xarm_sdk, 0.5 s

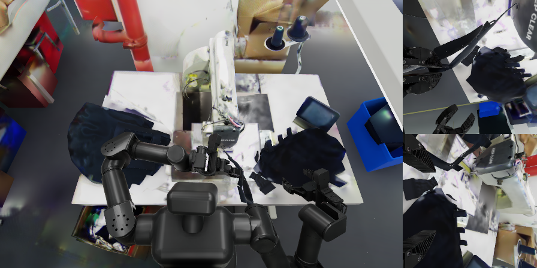R 264 -444 237, 76 30 -58, 37 -93 0, 105. L 254 -195 256, 0 -71 -71, -20 -69 69, 9. Camera -126 -27 1260, 51 0 -86, 0 -100 0
right.set_servo_cartesian([264.5, -444.2, 236.5, -179.6, -54.7, 21.2])
right.set_gripper_position(850)
left.set_servo_cartesian([253.5, -194.7, 256.1, 135.5, -7.9, -8.0])
left.set_gripper_position(72)

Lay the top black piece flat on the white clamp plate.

left.set_servo_cartesian([258.2, -156.6, 201.6, 140.6, -6.2, -8.6])
left.set_gripper_position(0)
